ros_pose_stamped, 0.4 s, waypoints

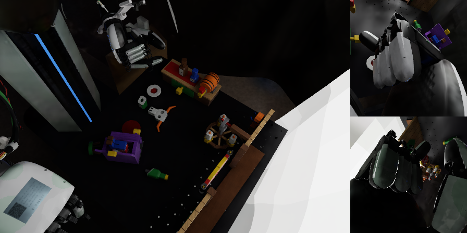R 429 -281 215, -1 42 -91, -100 -2 0, 24, tips 38 96 70, 40 48 74, 24 75 5, 40 72 -8, 55 71 -20. L 306 148 153, 71 49 -50, 45 -87 -22, 23, tips 18 -97 80, 18 -47 82, 14 -73 18, 31 -74 7, 48 -74 -3. Camera 628 -214 665, -28 38 -88, 80 59 0
right_pose: {position: {x: 0.4294, y: -0.2806, z: 0.2155}, orientation: {x: -0.698, y: 0.683, z: 0.152, w: 0.152}}
right_gripper: {position: 0.0235}
right_thumb: {thumb_x: 0.0383, thumb_y: 0.0963, thumb_z: 0.0695}
right_index: {index_x: 0.0396, index_y: 0.0476, index_z: 0.0741}
right_middle: {middle_x: 0.0241, middle_y: 0.0747, middle_z: 0.0054}
right_ring: {ring_x: 0.0399, ring_y: 0.0721, ring_z: -0.0078}
right_little: {little_x: 0.0552, little_y: 0.0705, little_z: -0.0196}
left_pose: {position: {x: 0.3065, y: 0.1484, z: 0.1530}, orientation: {x: -0.852, y: -0.152, z: -0.455, w: 0.209}}
left_gripper: {position: 0.0233}
left_thumb: {thumb_x: 0.0179, thumb_y: -0.0969, thumb_z: 0.0803}
left_index: {index_x: 0.0176, index_y: -0.0469, index_z: 0.0815}
left_middle: {middle_x: 0.0143, middle_y: -0.0732, middle_z: 0.0178}
left_ring: {ring_x: 0.0309, ring_y: -0.0735, ring_z: 0.0074}
left_little: {little_x: 0.0478, little_y: -0.0736, little_z: -0.0028}

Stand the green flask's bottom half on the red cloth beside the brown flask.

right_pose: {position: {x: 0.4294, y: -0.2803, z: 0.2157}, orientation: {x: -0.698, y: 0.683, z: 0.153, w: 0.152}}
right_gripper: {position: 0.0281}
right_index: {index_x: 0.0395, index_y: 0.0484, index_z: 0.0738}
left_pose: {position: {x: 0.2956, y: 0.0839, z: 0.1395}, orientation: {x: -0.945, y: -0.032, z: -0.293, w: 0.140}}
left_gripper: {position: 0.0303}
left_thumb: {thumb_x: 0.0178, thumb_y: -0.0976, thumb_z: 0.0805}
left_index: {index_x: 0.0176, index_y: -0.0462, index_z: 0.0818}
left_middle: {middle_x: 0.0142, middle_y: -0.0732, middle_z: 0.0177}
